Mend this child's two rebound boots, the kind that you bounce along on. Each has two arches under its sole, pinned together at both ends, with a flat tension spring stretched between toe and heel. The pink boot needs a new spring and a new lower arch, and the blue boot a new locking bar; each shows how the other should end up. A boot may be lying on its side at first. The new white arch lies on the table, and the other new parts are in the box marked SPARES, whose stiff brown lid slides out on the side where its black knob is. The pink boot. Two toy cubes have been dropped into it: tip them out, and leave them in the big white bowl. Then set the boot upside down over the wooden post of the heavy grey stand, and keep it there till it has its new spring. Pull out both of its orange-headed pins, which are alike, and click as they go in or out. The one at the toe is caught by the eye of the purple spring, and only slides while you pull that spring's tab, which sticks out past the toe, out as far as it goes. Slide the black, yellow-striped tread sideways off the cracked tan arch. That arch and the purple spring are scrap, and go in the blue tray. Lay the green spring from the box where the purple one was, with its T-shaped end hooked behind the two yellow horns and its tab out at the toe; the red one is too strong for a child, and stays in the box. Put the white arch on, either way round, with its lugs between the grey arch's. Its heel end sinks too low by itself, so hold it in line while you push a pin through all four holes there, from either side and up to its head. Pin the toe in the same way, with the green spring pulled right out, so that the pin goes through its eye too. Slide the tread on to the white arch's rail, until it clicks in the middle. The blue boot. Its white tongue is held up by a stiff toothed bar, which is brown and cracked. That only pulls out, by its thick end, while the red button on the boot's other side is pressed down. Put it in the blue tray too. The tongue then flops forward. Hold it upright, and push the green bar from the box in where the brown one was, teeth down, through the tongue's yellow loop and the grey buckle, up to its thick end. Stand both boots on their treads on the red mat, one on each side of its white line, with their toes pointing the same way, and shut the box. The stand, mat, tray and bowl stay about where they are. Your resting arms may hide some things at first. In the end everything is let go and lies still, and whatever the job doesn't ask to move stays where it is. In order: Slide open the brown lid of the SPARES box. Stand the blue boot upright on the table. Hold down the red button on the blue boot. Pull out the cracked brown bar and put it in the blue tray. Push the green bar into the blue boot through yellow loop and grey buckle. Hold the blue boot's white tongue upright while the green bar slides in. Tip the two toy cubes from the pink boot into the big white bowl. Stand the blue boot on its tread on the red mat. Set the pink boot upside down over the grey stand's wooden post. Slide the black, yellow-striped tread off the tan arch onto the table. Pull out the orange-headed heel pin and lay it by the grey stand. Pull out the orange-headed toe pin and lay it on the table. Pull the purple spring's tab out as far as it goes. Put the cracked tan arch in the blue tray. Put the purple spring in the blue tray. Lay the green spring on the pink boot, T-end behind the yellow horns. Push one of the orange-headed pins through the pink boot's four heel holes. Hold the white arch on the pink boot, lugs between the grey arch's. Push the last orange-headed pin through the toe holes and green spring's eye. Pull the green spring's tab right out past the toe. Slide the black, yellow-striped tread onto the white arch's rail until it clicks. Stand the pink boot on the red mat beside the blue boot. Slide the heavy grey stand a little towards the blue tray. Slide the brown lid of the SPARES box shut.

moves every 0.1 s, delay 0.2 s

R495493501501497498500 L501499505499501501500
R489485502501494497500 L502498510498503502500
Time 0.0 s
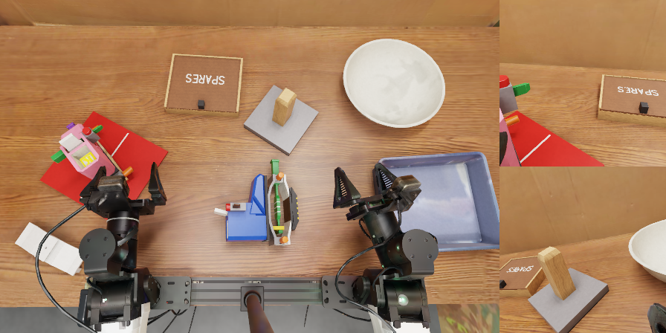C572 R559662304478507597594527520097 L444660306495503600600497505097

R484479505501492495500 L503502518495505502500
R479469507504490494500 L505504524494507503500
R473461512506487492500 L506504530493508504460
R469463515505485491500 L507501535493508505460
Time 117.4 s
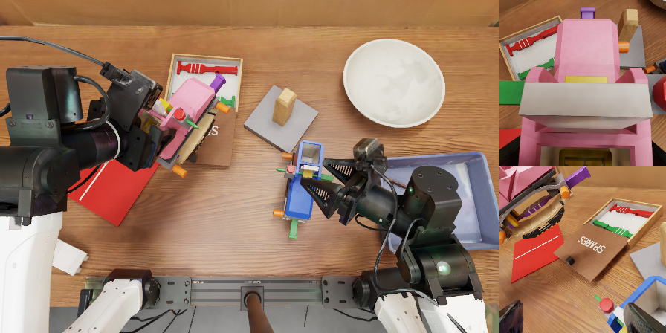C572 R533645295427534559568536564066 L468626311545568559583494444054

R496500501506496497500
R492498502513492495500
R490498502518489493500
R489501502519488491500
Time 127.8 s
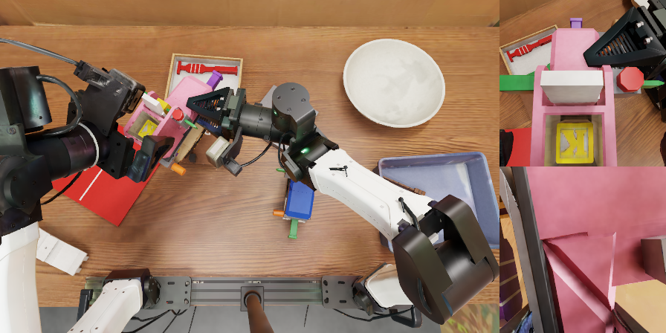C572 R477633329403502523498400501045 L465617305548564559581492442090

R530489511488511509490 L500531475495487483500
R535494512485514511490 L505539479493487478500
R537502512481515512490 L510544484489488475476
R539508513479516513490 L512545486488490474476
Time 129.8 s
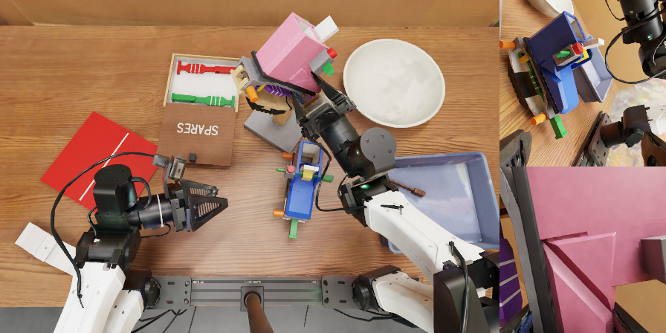C572 R533637342452487587574442533045 L493655287595515527527416453066

R544509512486517519490 L524538502478515493500
R542500513489516520490 L524535504479515494500
R529495509493512515490 L516523503483509497500
R527494509494511514490 L515517506486508499500
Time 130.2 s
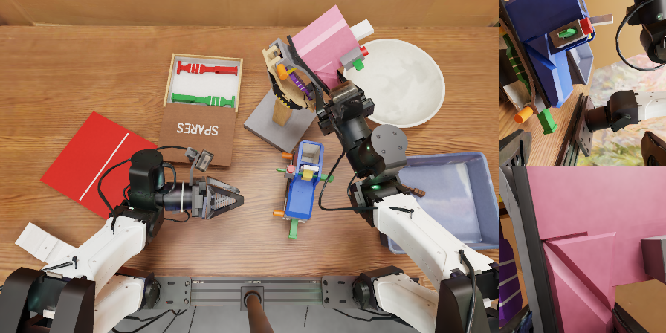C572 R545642345469496595588460527045 L502665288600508506509408463066

R525493509496510513490 L515516507489508499500
R526491510497510512490 L516519509491508499500
R522493509496509510490 L513518507492506500500
R516495507496507507490 L510515506494504501500
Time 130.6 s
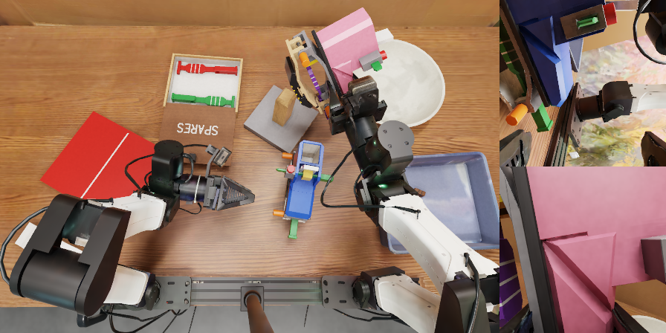C572 R554646346481504598595475520045 L508671290599503490501404473066

R512495505498505505490 L508513506496502501500
R510492505500505504490 L506512506497501501500
R509491505500504503490 L505513505496500502500
R509493505500504503490 L505513506496500502500
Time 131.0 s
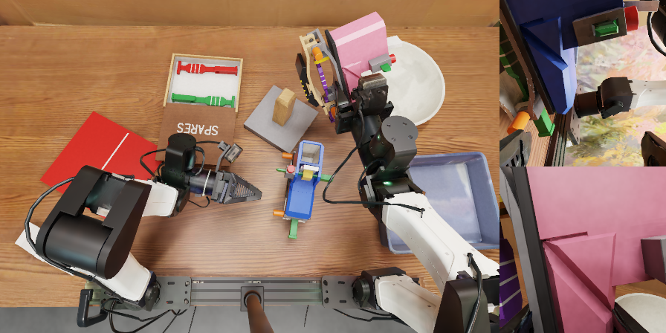C572 R557650347485511598597481517045 L511673291599502484498403475066

R509493505500504503490 L506513506497500502500
R508493505500504503490 L506513506497499502500
R507492505501503502490 L503511504498499502500
R505489505502503502490 L501510503496498503500
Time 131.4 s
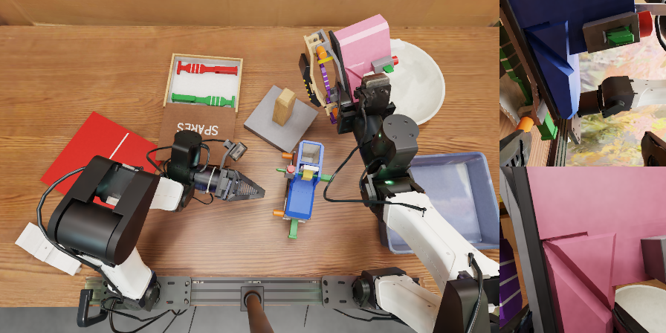C572 R559651347487514598597483515045 L513674293598501481496403476066

R504488505503502501490 L500510502496497503500
R503488505503502501490 L500509502498497502500
R503488505503502501490 L500510502497497503500
R503488505503502501490 L500512500494497504500
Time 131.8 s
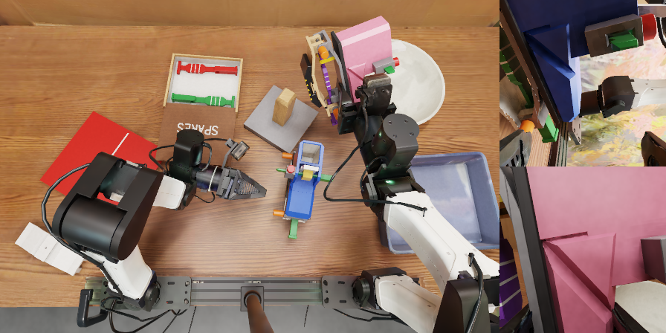C572 R559652347488515598598484514045 L513674293598500480495403475066

R503491504 L500509501496497503500
R502496502 L500507502499497502500
R502499501 L500505501499498502500
L499504499
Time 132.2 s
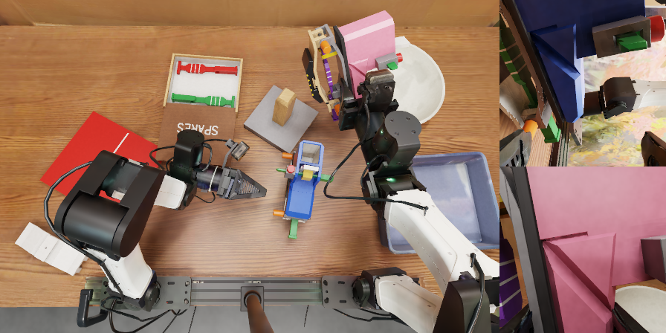C572 R560649348490513599598485512045 L514676294598501481497403477066

L499502498
hold
hold
hold
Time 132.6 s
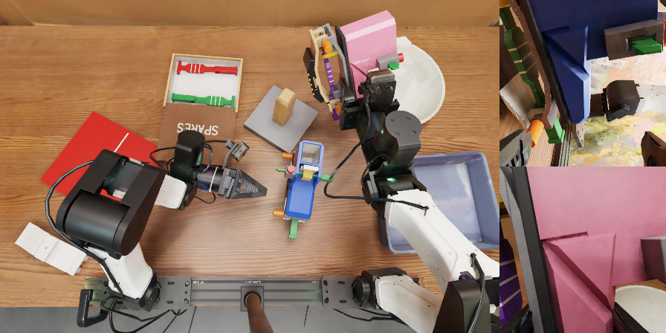C572 R560649348490513599598485512045 L514677294598503483499402479066

hold
hold
hold
hold
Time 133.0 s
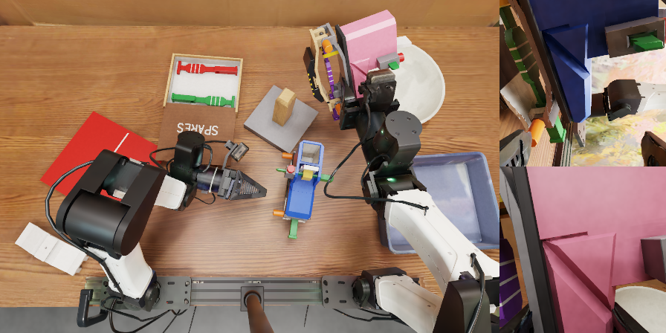C572 R560649348490513599598485512045 L513677294598503483499402478066

hold
L500498500
hold
hold
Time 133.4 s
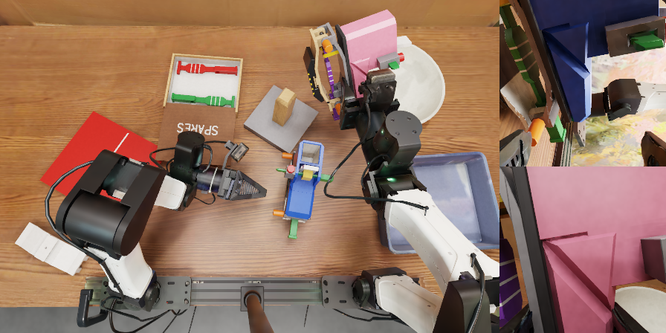C572 R560649348490512599598485512045 L513677293598503483499402478066

hold
R512506504495504505490 L509506505495504500500
R524512508491509510490 L518513510490509500500
R533517511487512514490 L523516512489507501500
R535521511486514516490 L521515510493502501500
R534522510486514516490 L517509503495501500500
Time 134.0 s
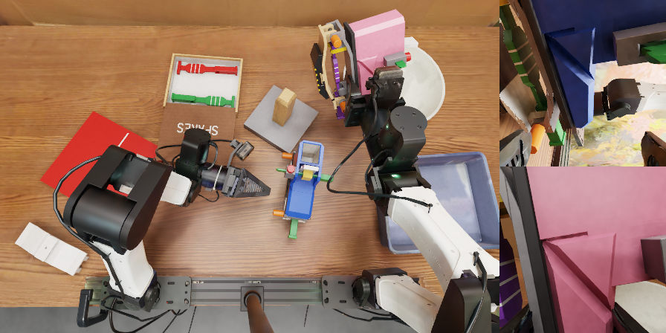C572 R565650349495517598599490507045 L517679295598502478498402481066

R533522510487514516490 L516508501494501501500
R530522510487512516490 L510509501493501502500
R527524510487510516490 L506508504493500503500
R527526508487510515490 L503507507496499502500
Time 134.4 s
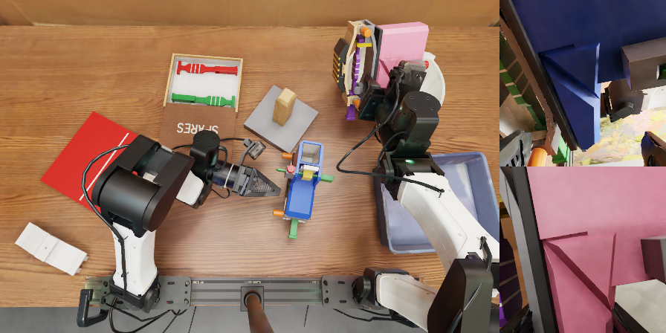C572 R577658352508534594599508489045 L522679294597500474494402480066

R526528508486511515490 L503506507
R520527507490512514490 L504505508
R515525508494514514490 L504505508
R500519508499512514490 L503505506
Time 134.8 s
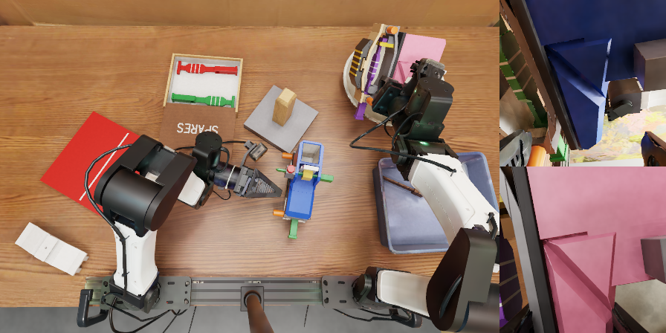C572 R586665354515547587595518474045 L522680294596500474496402482066

R489514510502512513490 L501503503
R488509510503512513490 L501501501
R486510509503512513490
R491510509504513513490
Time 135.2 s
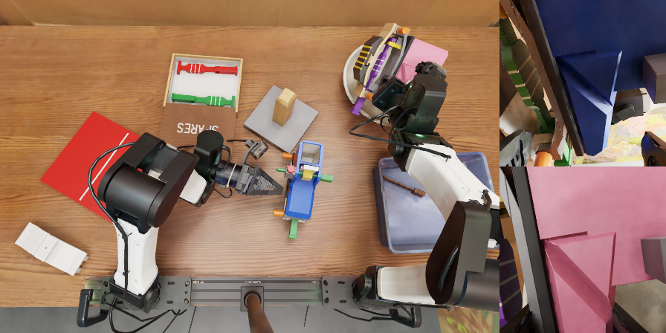C572 R587670358519549585587531462045 L523681295597501475496402483066

R494510508504514513490
R495510508504514513490
R495509508504513513490
R496509508504513513490
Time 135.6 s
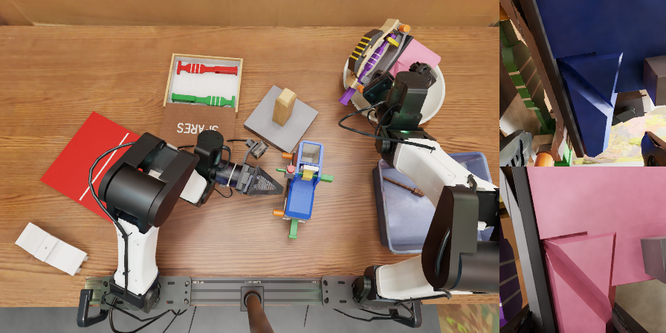C572 R583672362523547585577544454045 L523681295597501475496401483066

R497508507504513513490
R498508506504512513490
R499508506504512513490
R500508505504512513490
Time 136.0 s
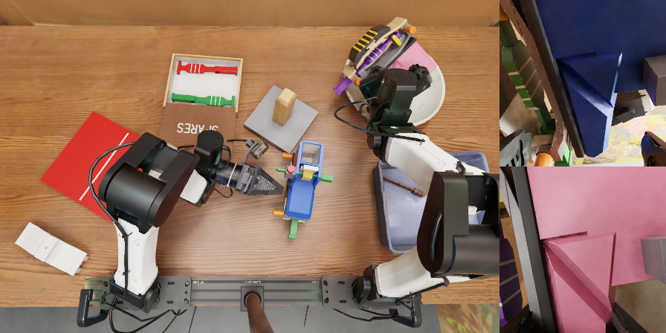C572 R582674366527546585562559448045 L523681295597501475496402483066

R500508505504511513490
R500507505505511513490
R499508505505511513490
R506508503504512513490
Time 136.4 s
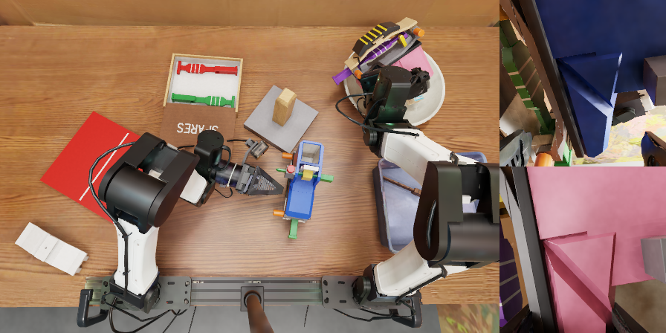C572 R582674370530544584548569446045 L523681295597501475496402483066

R512508501503512513490
R512507499502510509490
R508504499503507509490
R507502500504506511490
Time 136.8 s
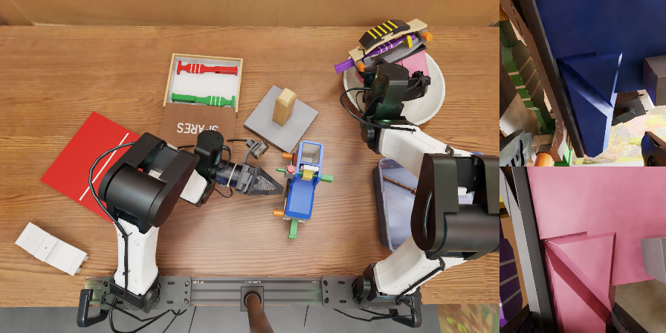C572 R583674372532543584531579448045 L523681295597501475496402483066

R508502500504507513490
R508502500504507514490
R507502500504506514490
R506503499504506513490
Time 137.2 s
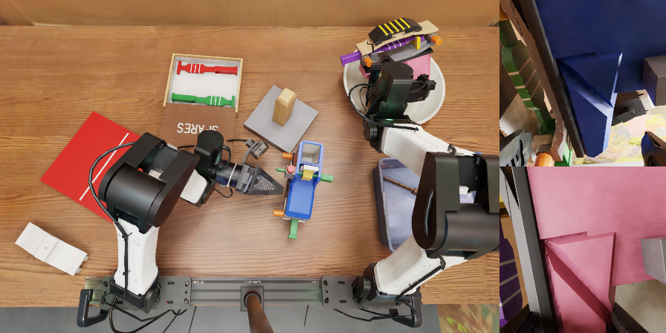C572 R585672374534541585517586452045 L523681295597501475496402483066

R504504499503504510490
R503503499502504508490
R503503500502504508490
R504502500502504507490
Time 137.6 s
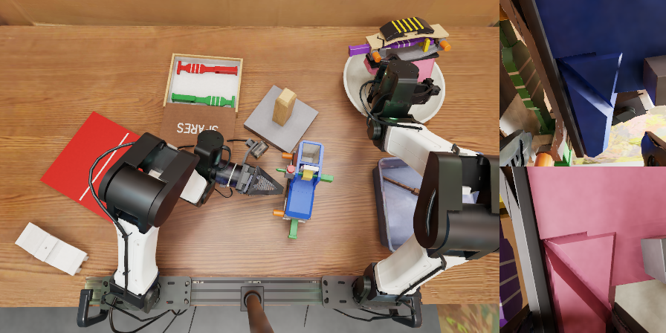C572 R587670375534540585501590457045 L523681295597501475496402483066

R504504499501502504490
R502506498
R501508497
R499510497496499499490
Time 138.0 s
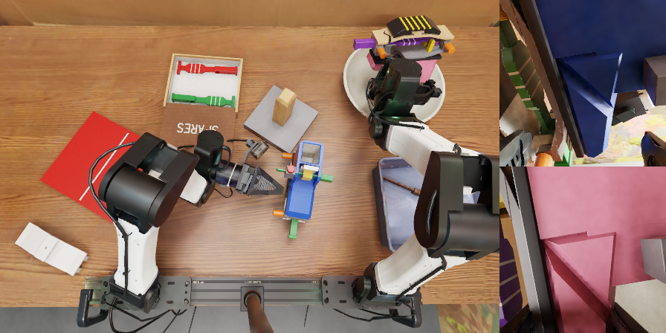C572 R588667376535537586492593463045 L523681295597501475496402483066

R499510497496499498490
R499510497496499498490
R499509497496499498490
R499508497496499498490
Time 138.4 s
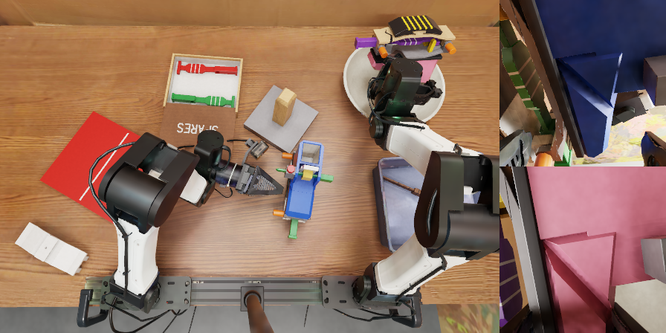C572 R588667376534538586491593463045 L523681295597501475496402483066

R499507497497499498490
R500504498
R500504498
R500504498
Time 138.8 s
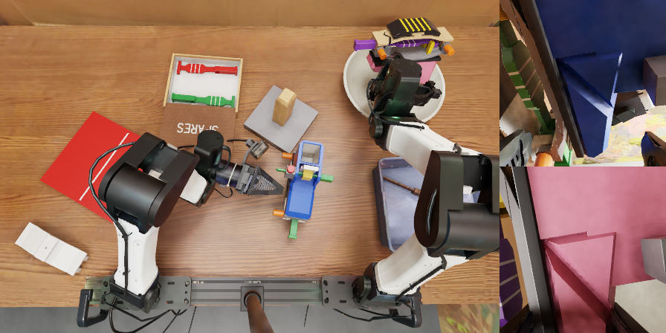C572 R588669376534539585492592461045 L523681295597501475496402483066

R500503498
R500504498
R500503498
R500503498
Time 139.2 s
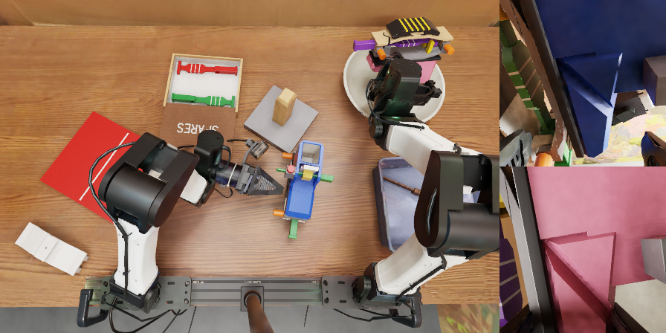C572 R588669375534539585493592461045 L523681295597501475496402483066

R500503498
R500503498
R500503498
R500503498
R500503498
R500502499
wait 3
L504501500499499500500
L509502499498499501500
L514505497495499502500
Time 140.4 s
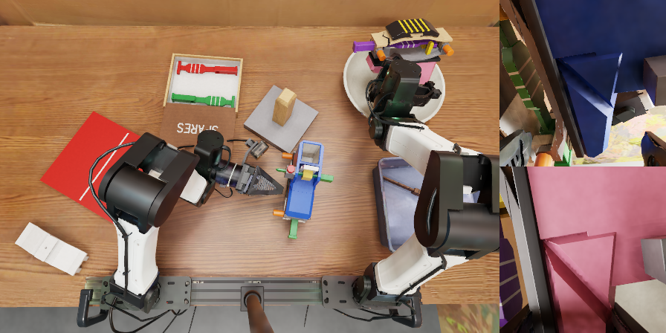C572 R588670375534540585493591460045 L523681295597500475496402482066

L515505498495499502500
L514504500496499502500
L512503501496499502500
L509502502497498501500
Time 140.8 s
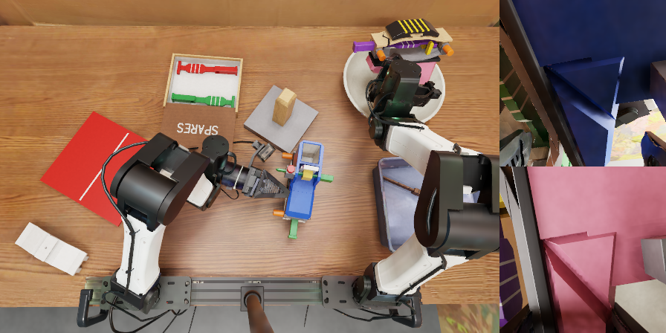C572 R588670375534540585493591460045 L527681294596500473495402481066

L507502501498498501500
L507503500497499501500
L508501499
L509501499499500500500
